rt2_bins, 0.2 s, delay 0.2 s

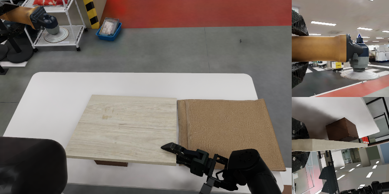R 354 -199 88, 37 92 -10, 26 0 97, 17. L 664 302 480, 82 -57 3, 5 3 -100, 51. Camera 17 -207 886, 59 10 -80, 7 -100 -7

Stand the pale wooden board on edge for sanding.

0 135 129 150 127 146 128 255 130 128 127 128 128 128 231
